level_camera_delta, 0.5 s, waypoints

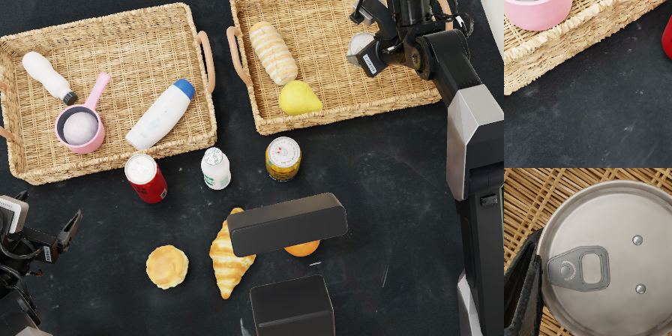R 211 1066 548, -38 82 42, 75 1 66, 61. L -322 972 221, 30 48 82, 94 -2 -33, 93. Camera 1142, 0 96 28, 100 0 0

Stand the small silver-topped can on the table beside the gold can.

R491458450503500501459 L500500500500500500501
